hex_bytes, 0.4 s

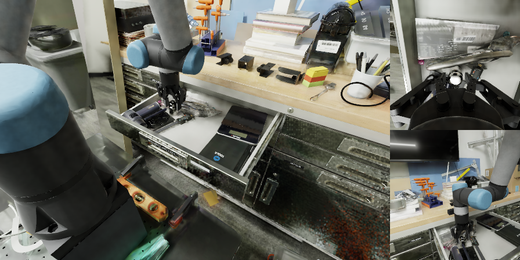R -100 439 686, 0 100 0, 85 0 -52, 52. Camera 339, -1 64 76, 100 1 0

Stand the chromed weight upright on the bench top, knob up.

8037FF7D17FF7F87FEA39
